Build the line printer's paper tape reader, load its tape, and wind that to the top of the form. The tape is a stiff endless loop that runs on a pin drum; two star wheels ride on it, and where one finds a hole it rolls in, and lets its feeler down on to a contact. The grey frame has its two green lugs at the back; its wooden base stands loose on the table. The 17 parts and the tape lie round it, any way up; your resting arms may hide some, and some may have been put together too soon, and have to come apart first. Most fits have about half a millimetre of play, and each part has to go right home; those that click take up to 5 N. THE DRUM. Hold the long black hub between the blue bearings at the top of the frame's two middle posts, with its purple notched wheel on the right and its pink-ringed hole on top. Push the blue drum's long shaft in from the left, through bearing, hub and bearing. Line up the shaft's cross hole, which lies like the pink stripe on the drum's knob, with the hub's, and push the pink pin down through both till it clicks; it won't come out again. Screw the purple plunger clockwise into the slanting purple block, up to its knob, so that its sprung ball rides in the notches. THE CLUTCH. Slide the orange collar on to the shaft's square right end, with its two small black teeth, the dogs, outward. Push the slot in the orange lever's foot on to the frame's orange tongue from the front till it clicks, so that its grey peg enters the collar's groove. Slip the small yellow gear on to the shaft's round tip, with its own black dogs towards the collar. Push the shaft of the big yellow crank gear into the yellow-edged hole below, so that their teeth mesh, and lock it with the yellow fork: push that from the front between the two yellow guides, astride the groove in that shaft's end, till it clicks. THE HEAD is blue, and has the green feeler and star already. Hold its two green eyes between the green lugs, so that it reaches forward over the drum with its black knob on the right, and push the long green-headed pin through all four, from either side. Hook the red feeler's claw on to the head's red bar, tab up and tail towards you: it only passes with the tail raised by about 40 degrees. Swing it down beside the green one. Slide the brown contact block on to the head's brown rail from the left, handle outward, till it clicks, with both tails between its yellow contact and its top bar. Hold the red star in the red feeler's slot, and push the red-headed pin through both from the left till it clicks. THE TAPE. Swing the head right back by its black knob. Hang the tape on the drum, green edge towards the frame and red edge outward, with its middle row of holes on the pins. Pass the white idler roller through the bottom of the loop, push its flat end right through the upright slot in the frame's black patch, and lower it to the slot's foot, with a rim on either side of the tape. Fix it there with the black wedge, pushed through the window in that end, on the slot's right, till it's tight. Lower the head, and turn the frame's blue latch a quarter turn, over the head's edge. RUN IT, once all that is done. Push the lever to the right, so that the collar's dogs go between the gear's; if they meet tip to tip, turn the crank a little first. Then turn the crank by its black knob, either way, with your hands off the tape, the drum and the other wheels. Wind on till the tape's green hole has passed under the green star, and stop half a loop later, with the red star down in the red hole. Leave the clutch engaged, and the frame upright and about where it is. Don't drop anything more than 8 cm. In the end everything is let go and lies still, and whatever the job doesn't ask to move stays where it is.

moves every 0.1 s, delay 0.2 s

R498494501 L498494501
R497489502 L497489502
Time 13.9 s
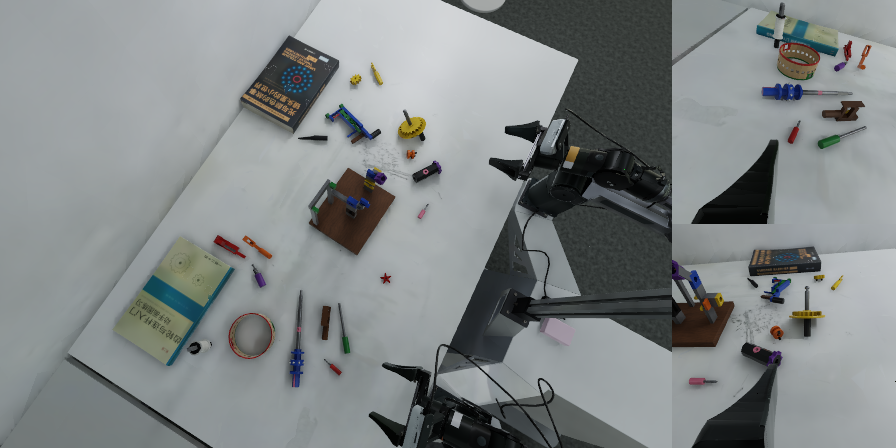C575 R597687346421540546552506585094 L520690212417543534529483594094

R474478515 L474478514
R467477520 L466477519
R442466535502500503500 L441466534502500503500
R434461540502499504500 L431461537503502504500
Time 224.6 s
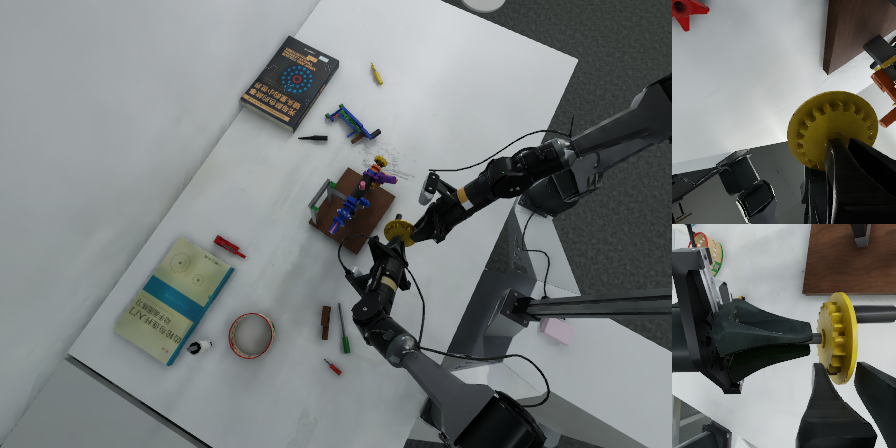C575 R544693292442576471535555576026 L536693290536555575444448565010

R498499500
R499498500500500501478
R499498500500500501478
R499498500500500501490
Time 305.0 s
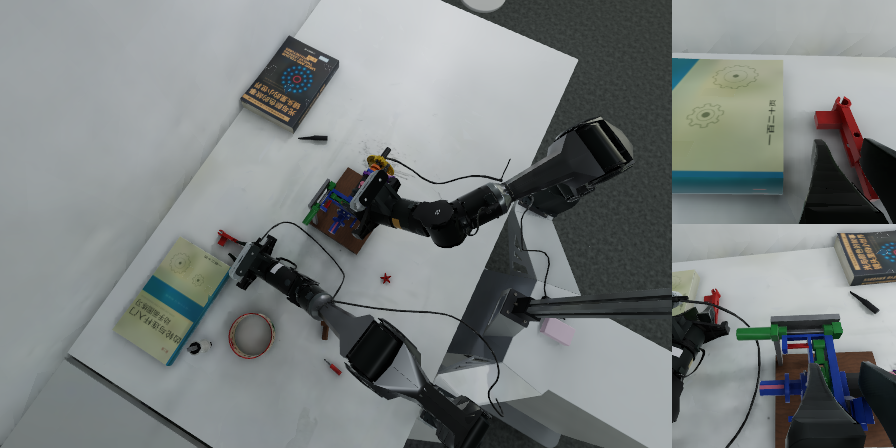C575 R507675309437565543558503581033 L436714290420537548551498586030

L496480503503500505500
L496482502503500505500
L496488501502500503500
L497493501
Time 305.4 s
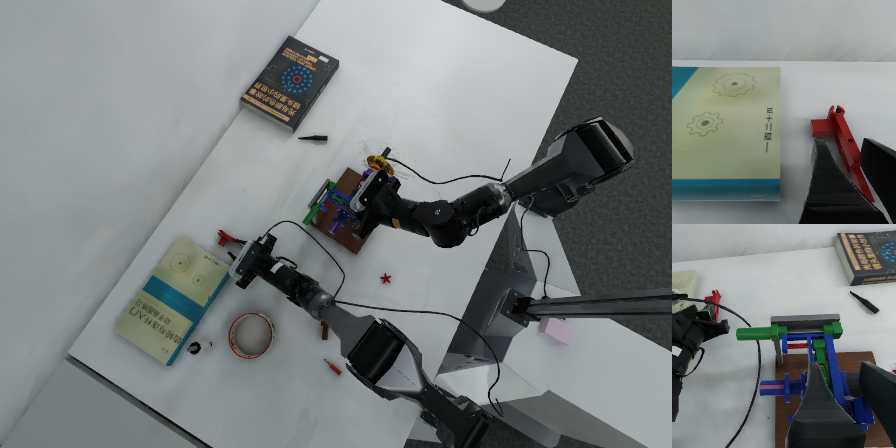C575 R507675309437565543558503581033 L436711291420534549551498586030

L498497500
L498498500
L498498500
L499499499
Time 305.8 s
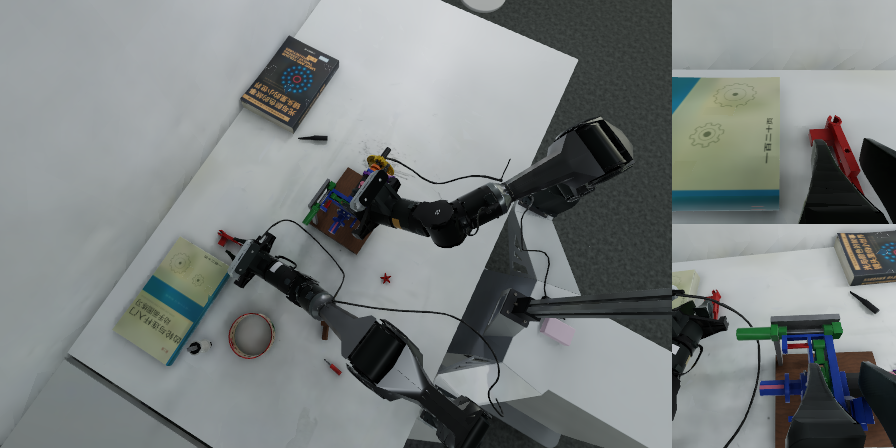C575 R507675309437565543558503581033 L436710291419532549552498586030

hold
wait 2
L510500496498498496500
L519500493495497492500
L517501493495497492500
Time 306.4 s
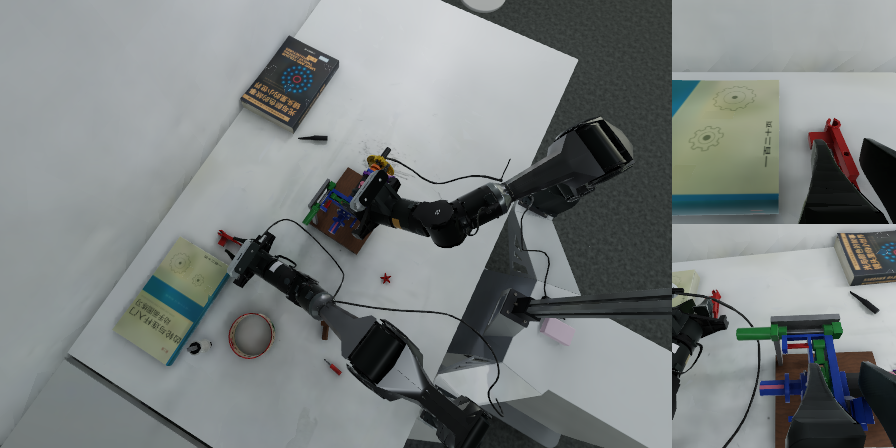C575 R507675309437565543558503581033 L436708291419533549551499586030

L520506496495497490500
L520510498495498489500
L521512498495499489500
L519512499496499490500
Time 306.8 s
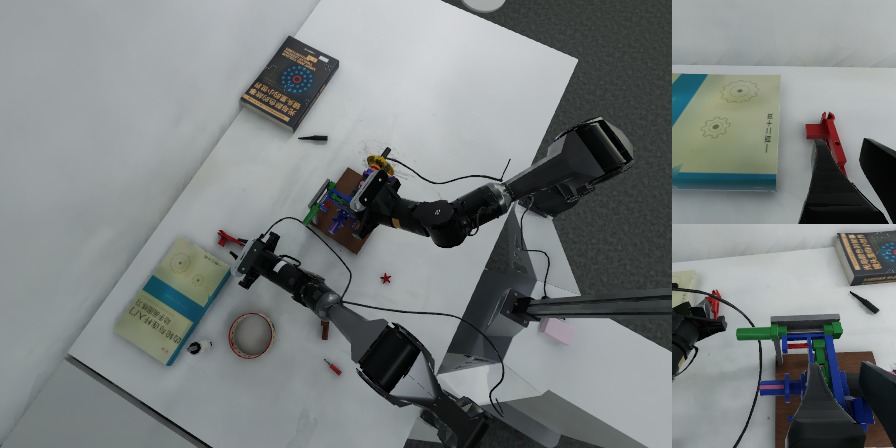C575 R507675309437565543558503581033 L441707290421542545548498587030

L515511499497499492500
L508511500498500494500
L503511502498500496500
L499511503499500497500
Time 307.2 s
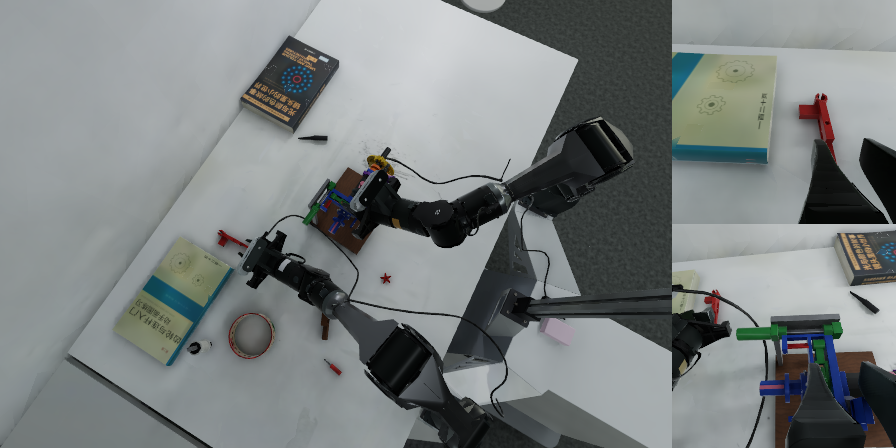C575 R507675309437565543558503581033 L445708289423547543548498588030

L497510504
L497513504
L499513502498500497500
L500512500498500497500
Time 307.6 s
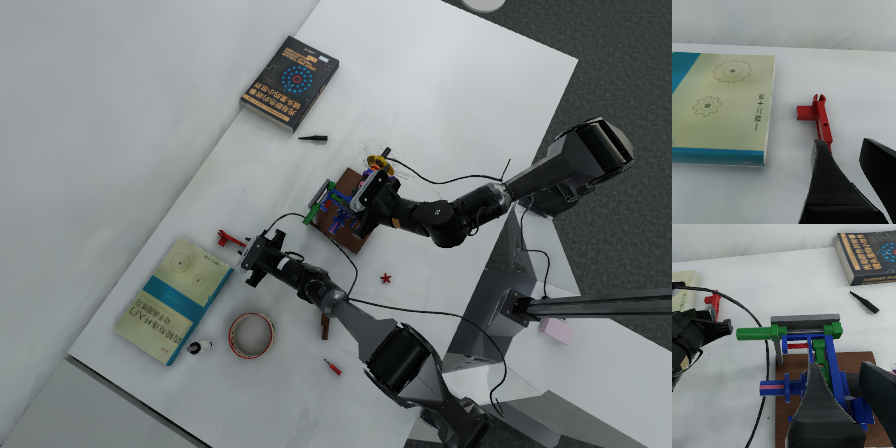C575 R507675309437565543558503581033 L443708291423547543548497588030

L501511499499500497500
L502510499
L502510499
L502511499
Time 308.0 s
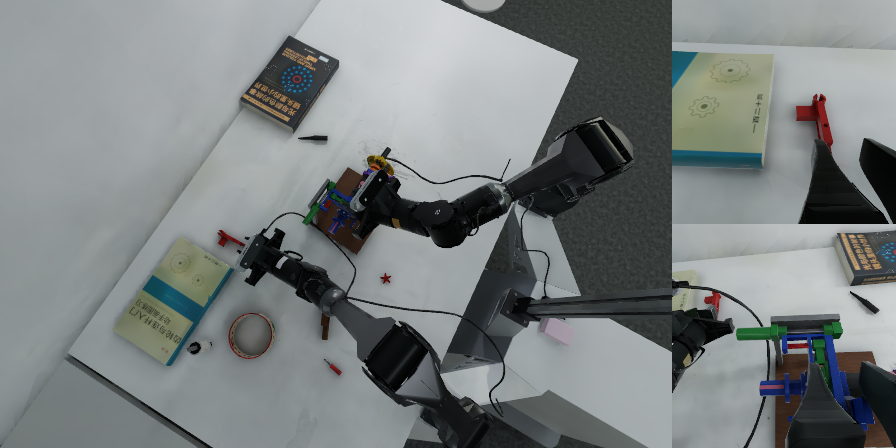C575 R507675309437565543558503581033 L443709291423547543548497588030

L502509499
L501506500
L500502500
hold
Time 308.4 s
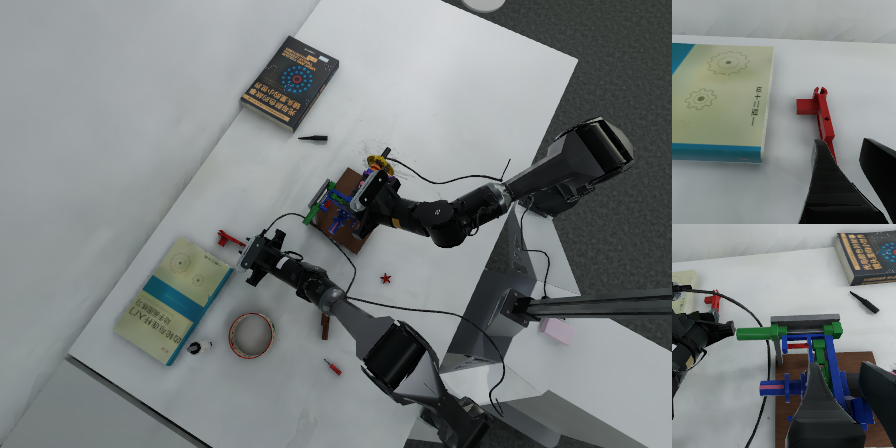C575 R507675309437565543558503581033 L444711291424549543548497588030

hold
hold
L495503503
L490507505
L487509507501500499500
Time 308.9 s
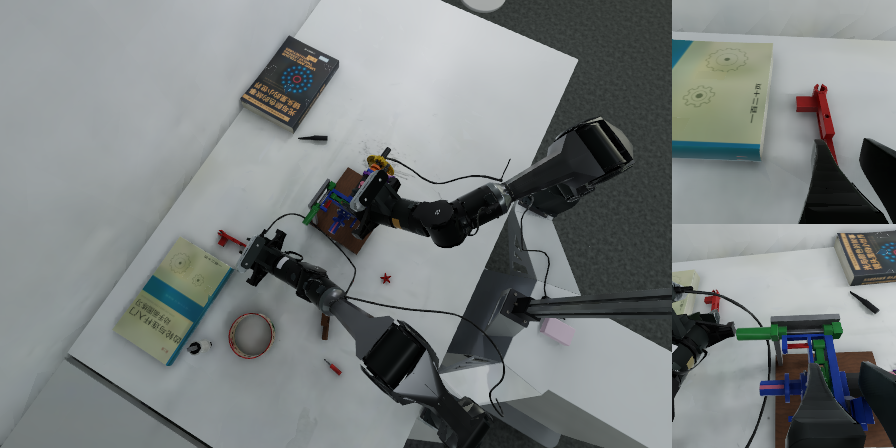C575 R507675309437565543558503581033 L443711291425549543548497588030

L486509506
L489507504
L490505503
L492505503
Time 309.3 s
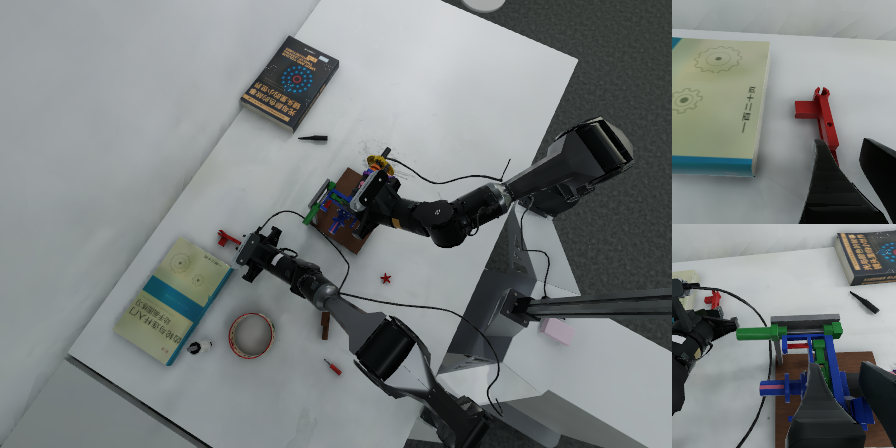C575 R507675309437565543558503581033 L440715294425550544548495587030

L492504502
L492504502
L492504502
L492504502
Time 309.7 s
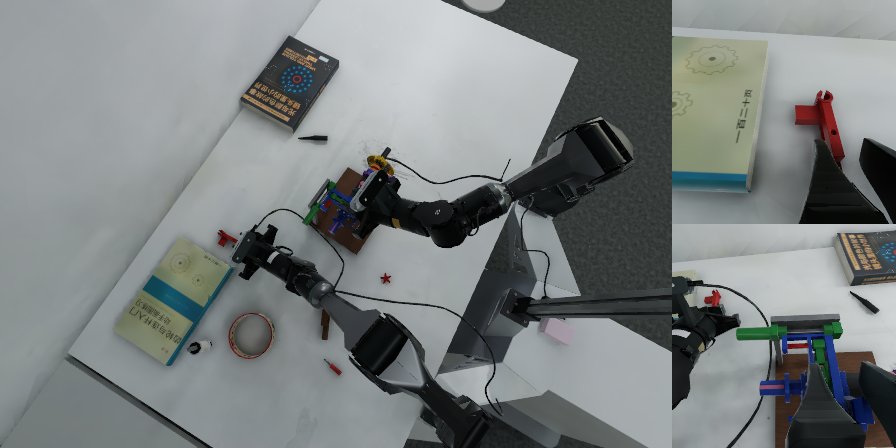C575 R507675309437565543558503581033 L438716296425550544548495587030

L494503500
L497502499
L498501498500499500470
L498500498500499501470
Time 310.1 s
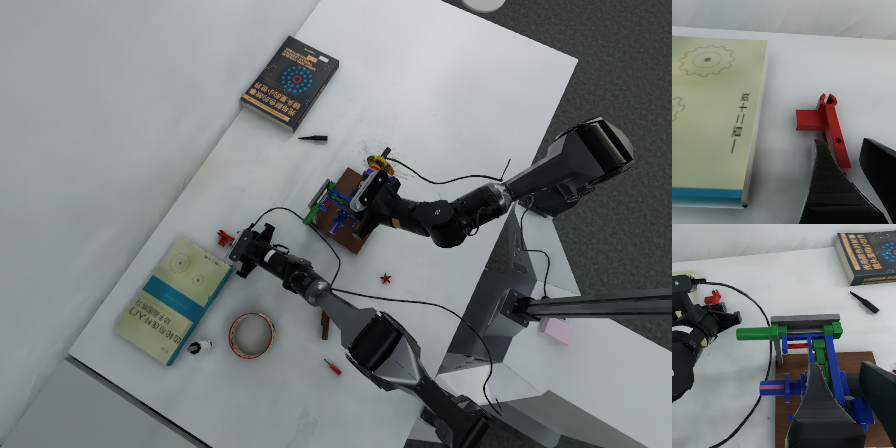C575 R507675309437565543558503581033 L436717297425550544548495587024

L498500498500500501484
L499499498500500501493
L498499498500499501493
L499500499499500501493
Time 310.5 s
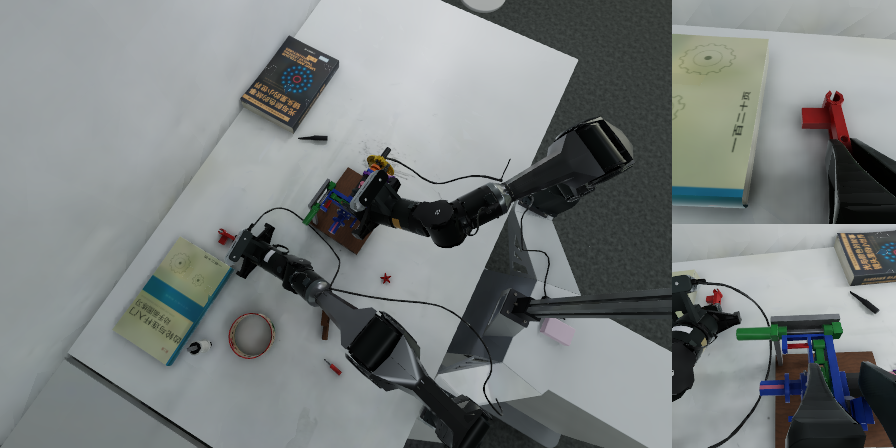C575 R507675309437565543558503581033 L436717296425550544548494588008

hold
hold
hold
hold
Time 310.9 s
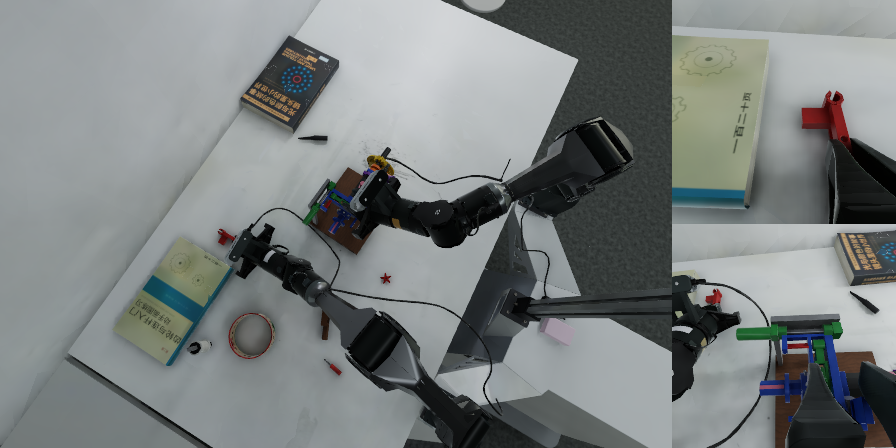C575 R507675309437565543558503581033 L436717296425550544548495587008

L500492498
L500484497
L503474497503498496493
L507466497507497492493
L517468497515494485493
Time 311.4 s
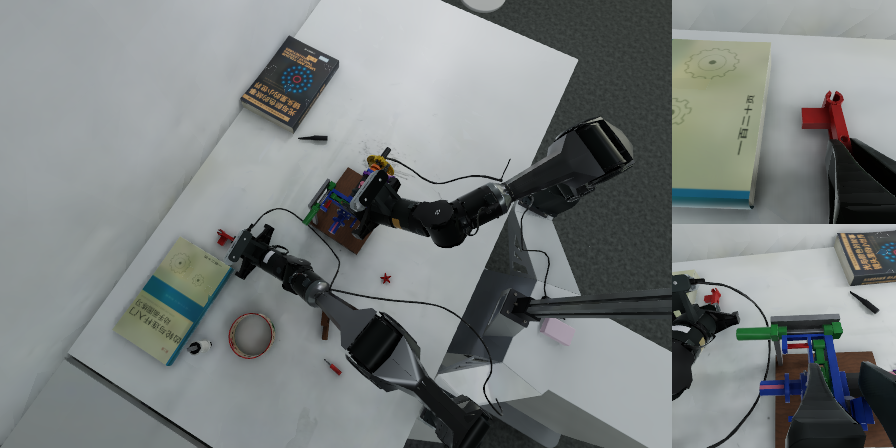C575 R507675309437565543558503581033 L435715295425550543547496588008

L525474497521492480493
L532482496526489473493
L536485495528488470493
L539486493529486468493
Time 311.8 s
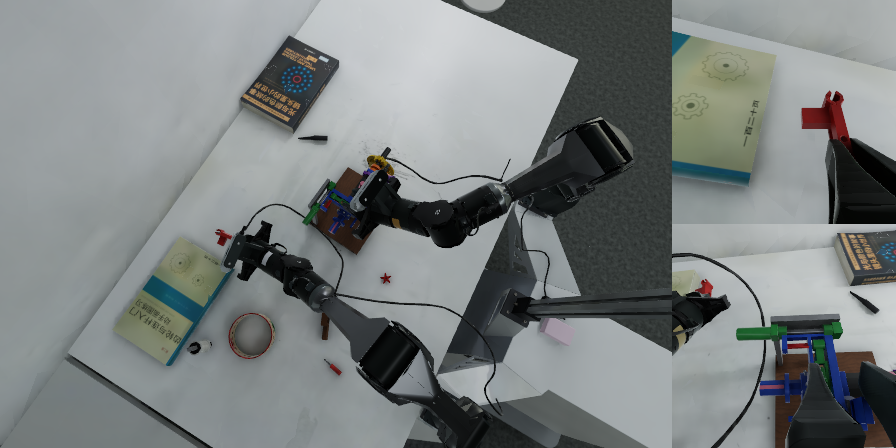C575 R507675309437565543558503581033 L441705294429554546536471589008

L541487492529485467493
L543489490527483466493
L544491489526483466493
L545493488525482465493
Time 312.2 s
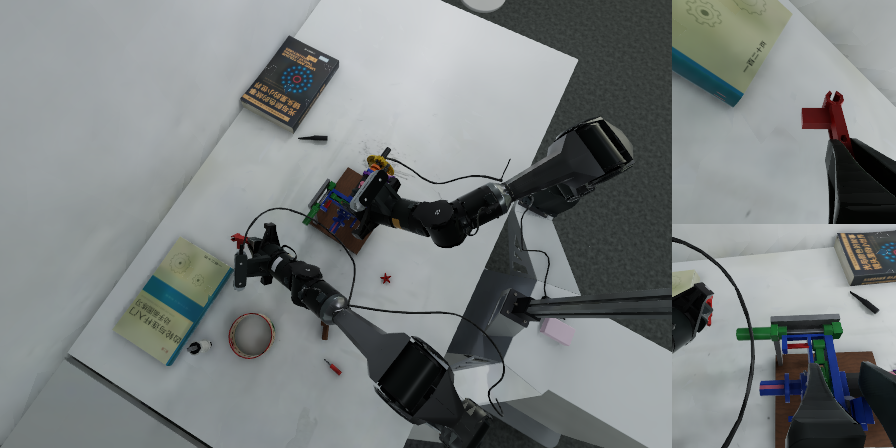C575 R507675309437565543558503581033 L452701291440562550504439579008

L546493487524481465493
L548495486522479464493
L549496485520479463493
L550499484517479464493
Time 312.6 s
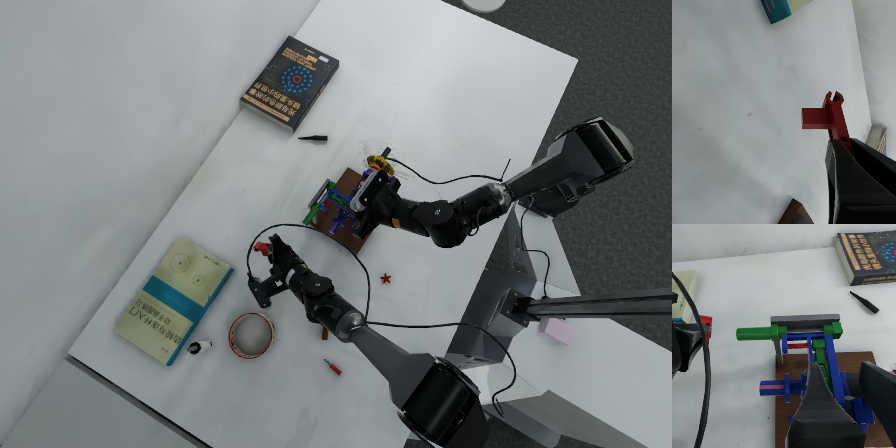C575 R507675309437565543558503581033 L466698286452569555462428557008

L550501483515479465493
L546505484512481468493
L542509485510483471493
L531516490507489480493
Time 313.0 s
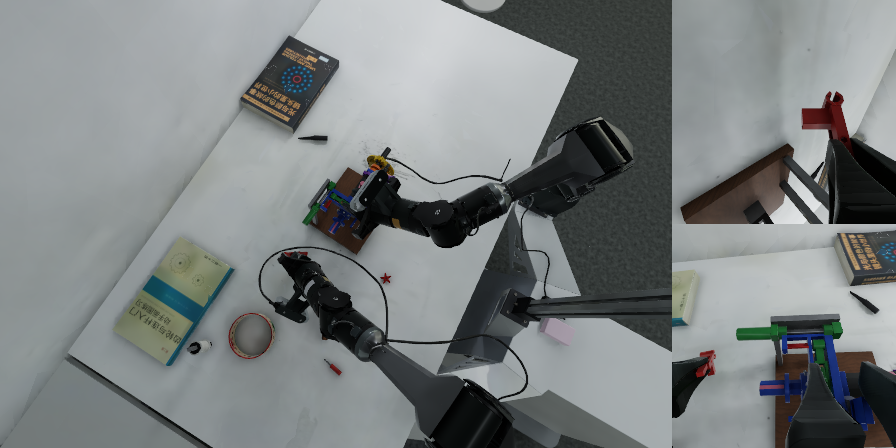C575 R507675309437565543558503581033 L481698279466575556422444528008

L521522493504494487493
L512521498502498493493
L506520499501499497493
L503518500
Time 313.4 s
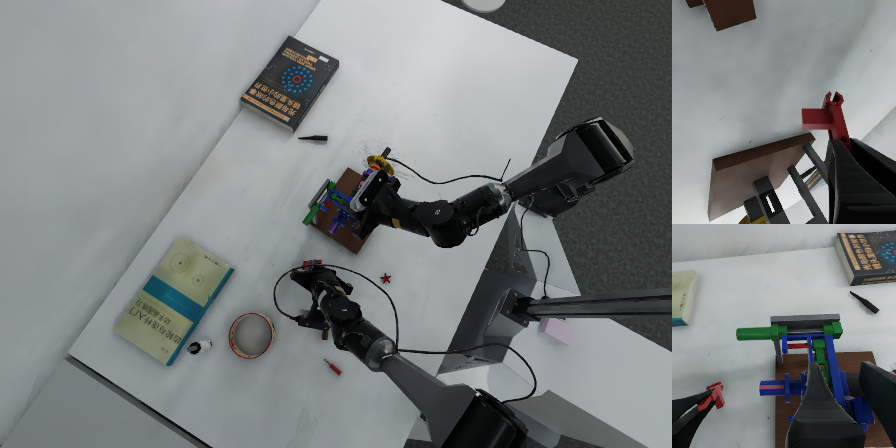C575 R507675309437565543558503581033 L487703277471577557413454519008

L503515500
L504510501
L504506501
L504504501500502498515
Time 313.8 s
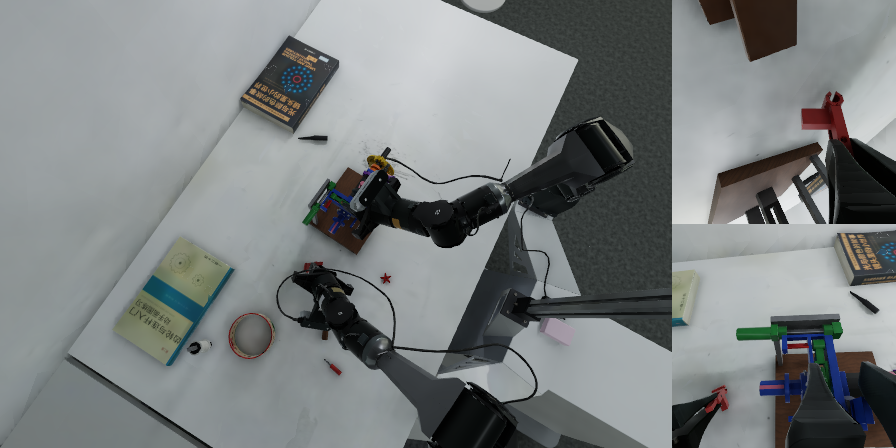C575 R507675309437565543558503581033 L486708277470577557413453517008

L505503501500502498515
L505502502500502498512
L504502501
L504502501
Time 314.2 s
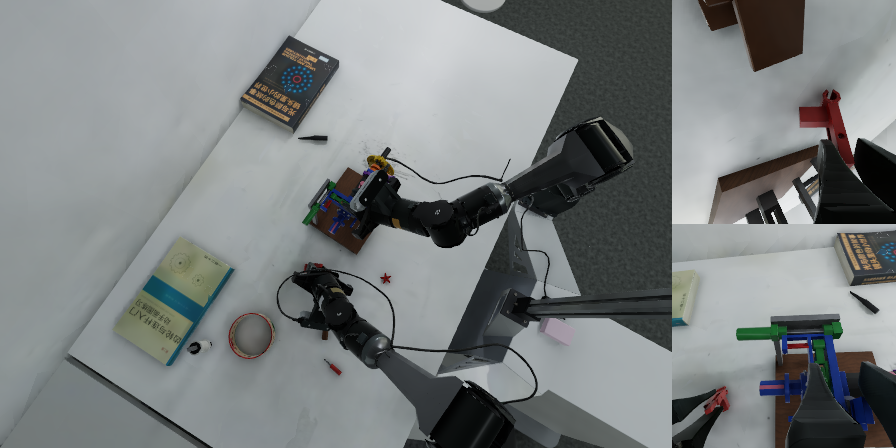C575 R507675309437565543558503581033 L486708277470577557413454517022

L504501501
L503501501
L504498499
L504494496
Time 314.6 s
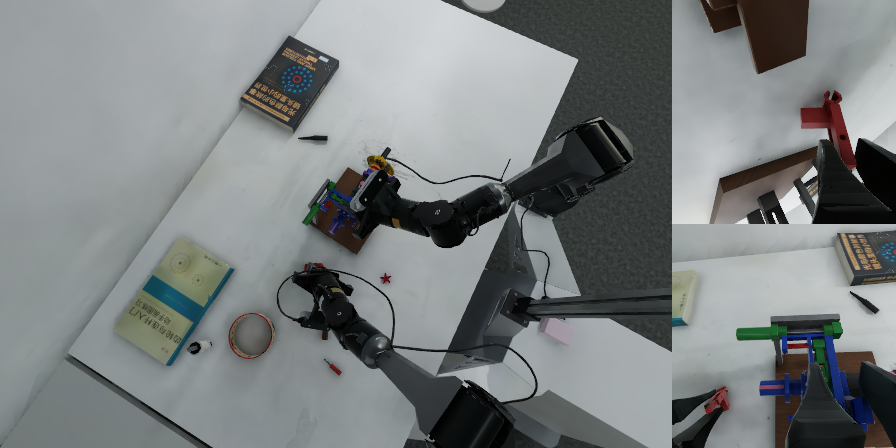C575 R507675309437565543558503581033 L487708277471577557413454518022

L505489491
L506483487
L507479486
L507478486
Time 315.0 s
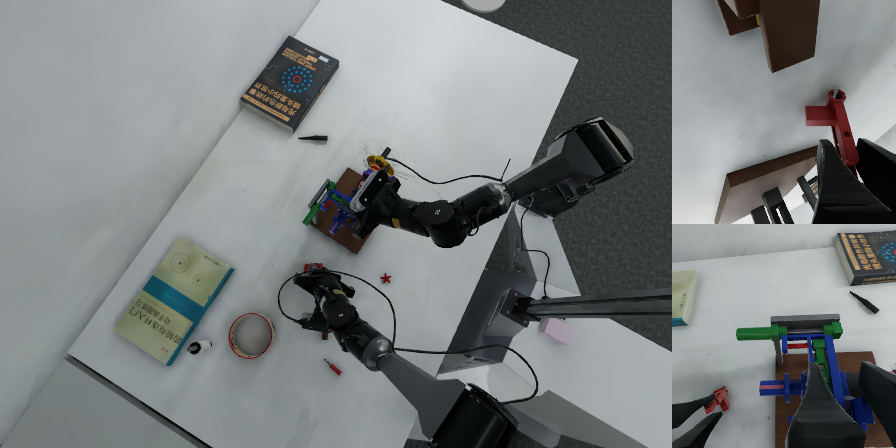C575 R507675309437565543558503581033 L488707275472578556413455519022

L505485490
L503491494
L501496498
L500496499
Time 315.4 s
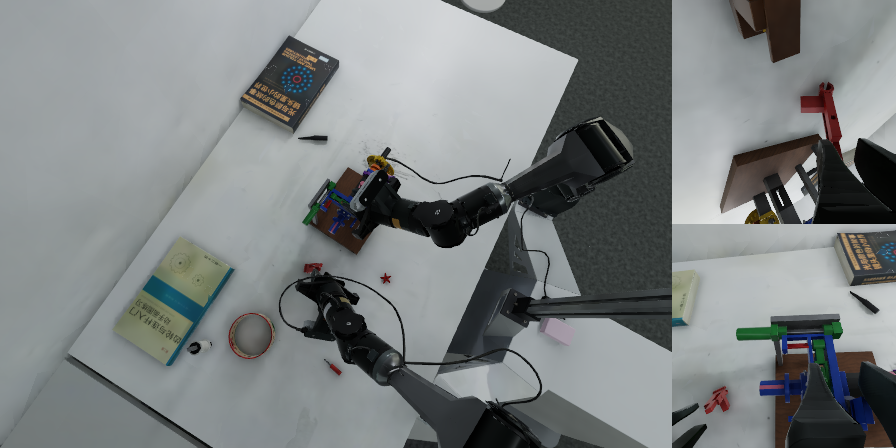C575 R507675309437565543558503581033 L490702271472578557413455519022

L500496499
L500496499
L500497499
hold
hold
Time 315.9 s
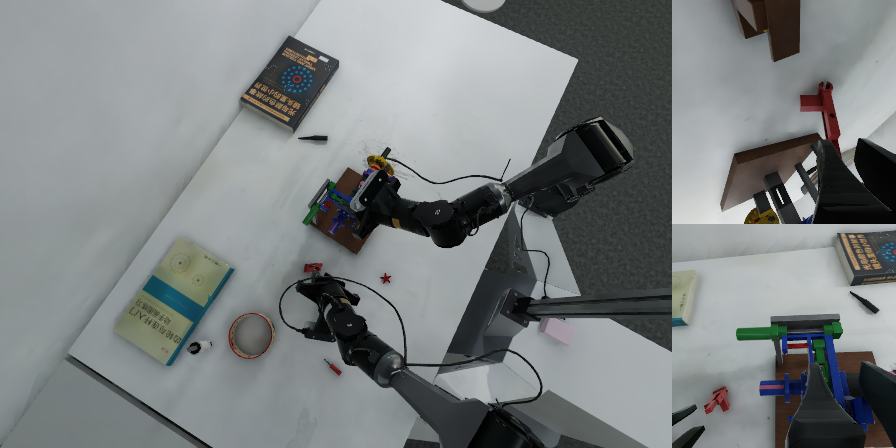C575 R507675309437565543558503581033 L490701271472577557413455519022

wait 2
L504494495499501501500
L508488490498503501500
L515491488494511504500
L520497488490518507500
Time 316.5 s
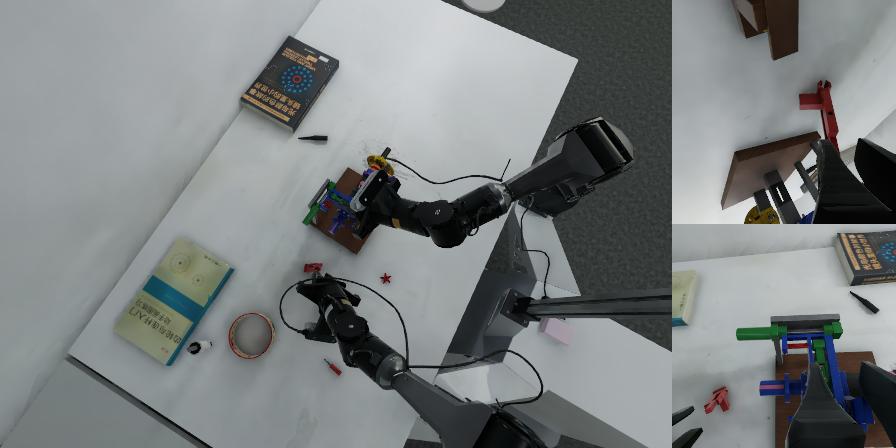C575 R507675309437565543558503581033 L491699269472577557414454521022

L525506489485527511500
L527511489482533513500
L528514489480537515500
L528515488479539515500
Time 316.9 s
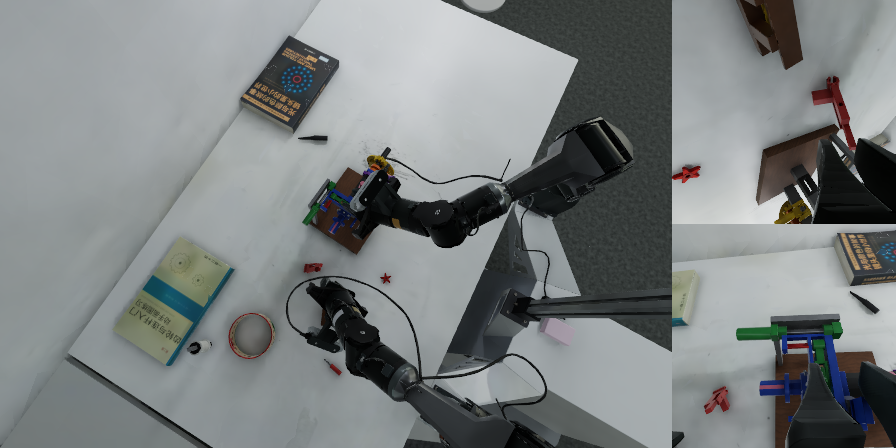C575 R507675309437565543558503581033 L497699266478582553425451545022

L526515487479540515500
L523515486479540515500
L519514485480541515500
L517513485480541515500
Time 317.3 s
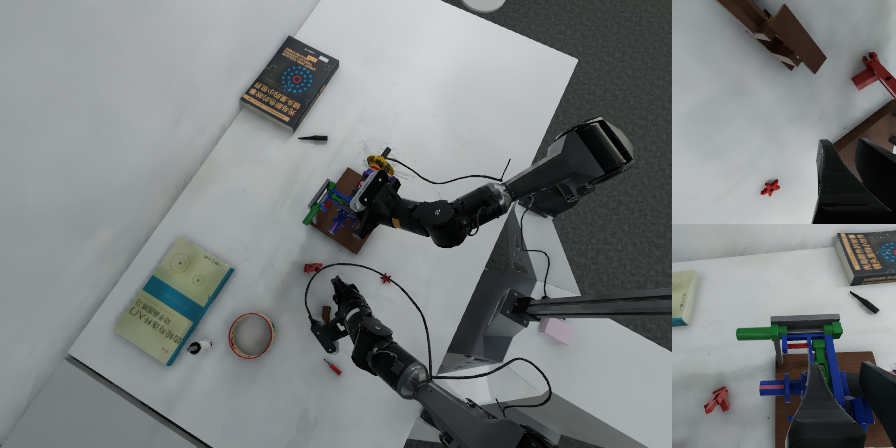C575 R507675309437565543558503581033 L507705260486591539466458584022

L513511486481542515500
L510510487481542515500
L507508488482542515505
L505507489482542514505
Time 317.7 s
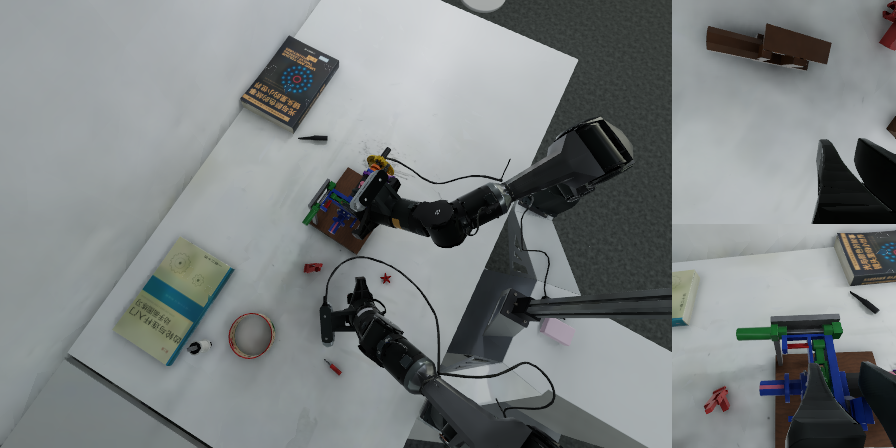C575 R507675309437565543558503581033 L512708255486596526513476596023

L502506491482542514500
L500505493482542514500
L498505496482542513500
L497505497482543513500
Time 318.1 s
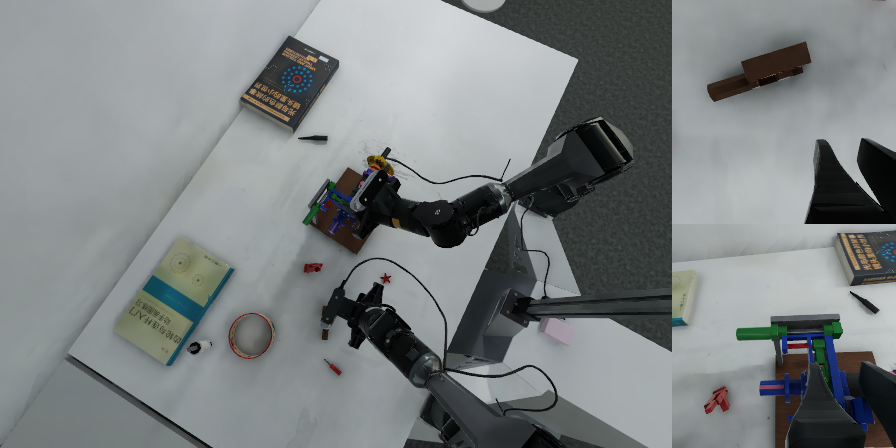C575 R507675309437565543558503581033 L512710251481597515557498582027

L495504500482543512500
L494502503482543512500
L493501505482542512505
L492501507482542512505
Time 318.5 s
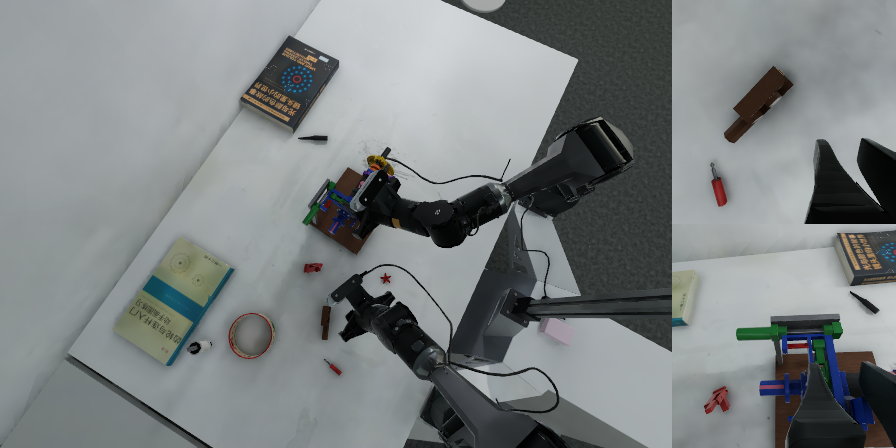C575 R507675309437565543558503581033 L511711250473596507586520546028

L491500509482542511500
L491500511482542511500
L491499513483540510500
L492499514483538510500
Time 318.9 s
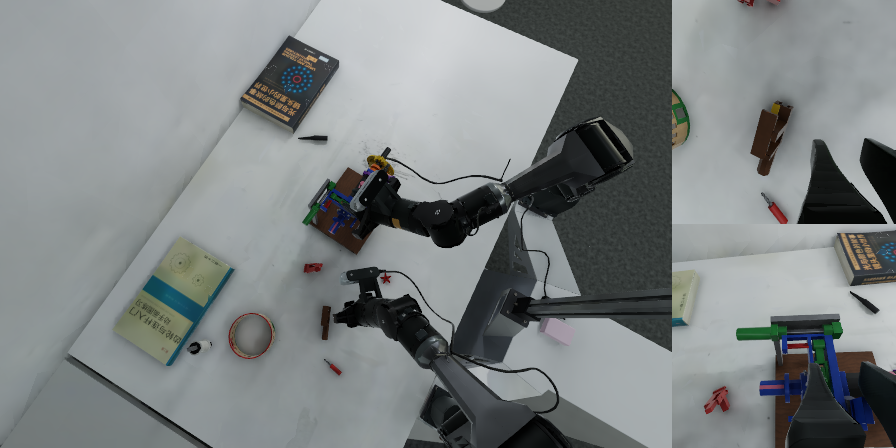C575 R507675309437565543558503581033 L508710252464593504593536499031

L492498515483536510500
L493498516483536510500
L493498517482537510500
L493497519481539511500
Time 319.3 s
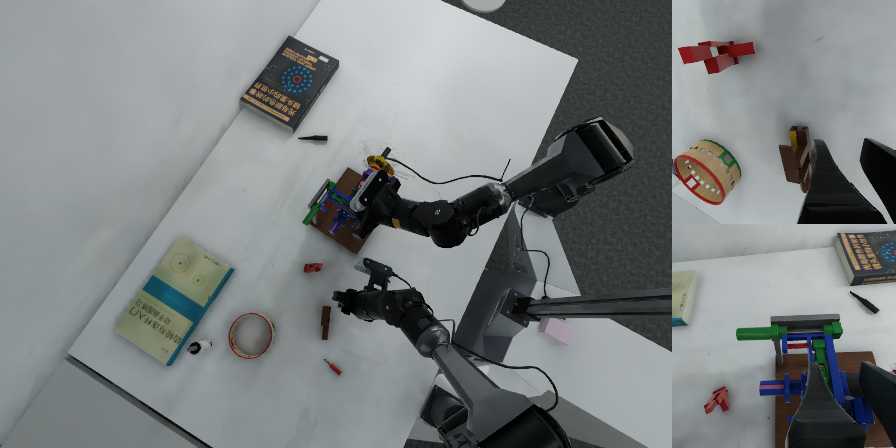C575 R507675309437565543558503581033 L505709255456590504580541456031

L492497521479540512500
L492496522478540512500
L493496524478540513500
L494496525478540513500
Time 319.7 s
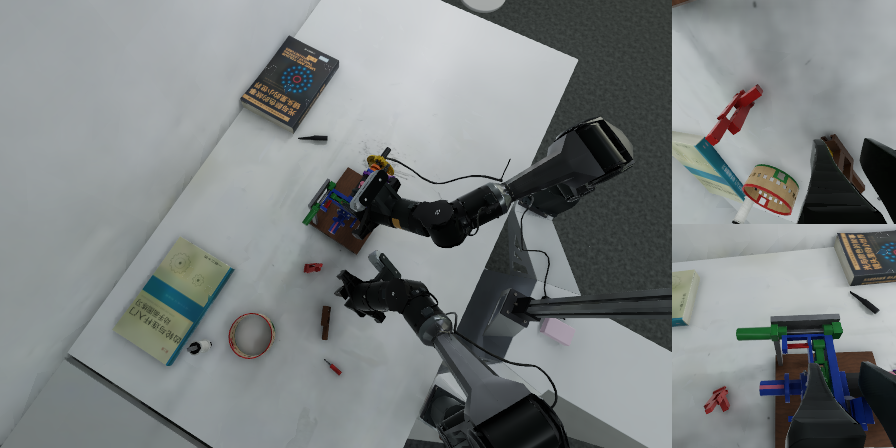C575 R507675309437565543558503581033 L503708260448585505553537423031

L495497526479538513500
L495497526479535513500
L495498524482530512500
L496499522484526511500
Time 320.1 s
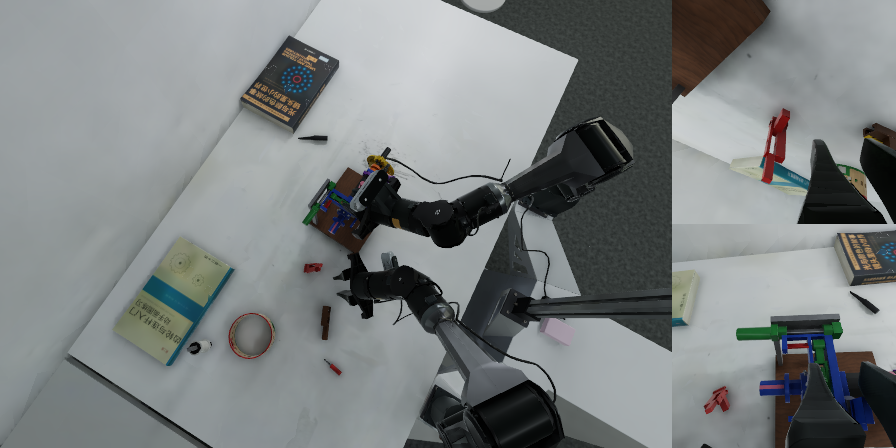C575 R507675309437565543558503581033 L501707267440580510512521403031

L495503519487521509500
L494506517489518507500
L492510513492512505500
L491513511495508502500
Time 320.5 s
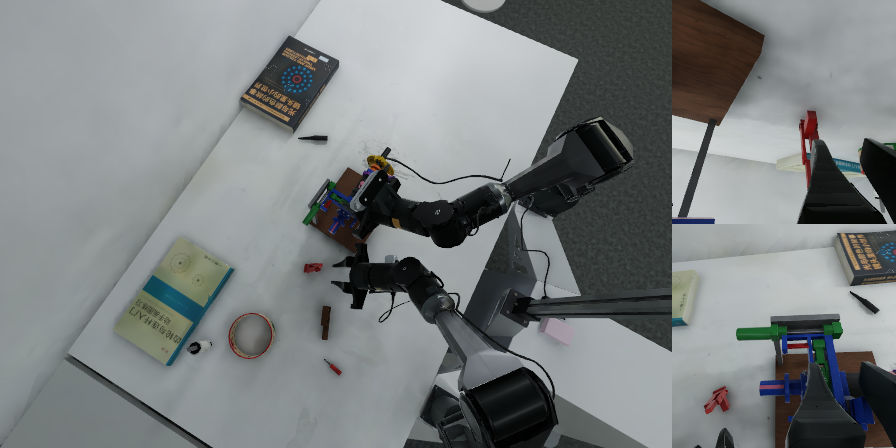C575 R507675309437565543558503581033 L498707272435575514484505401031

L494510509498505501500
L497506507
L499504506
L500503505
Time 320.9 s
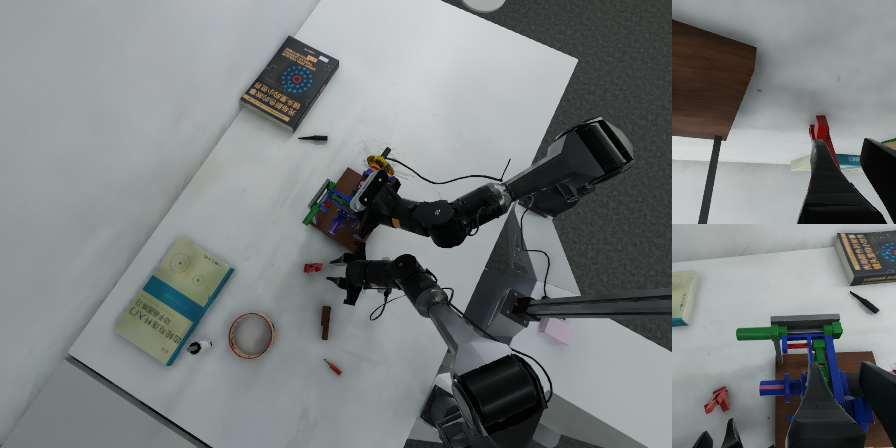C575 R507675309437565543558503581033 L497709274434574515479501402031

L500504505
L500503504
L500501503
hold
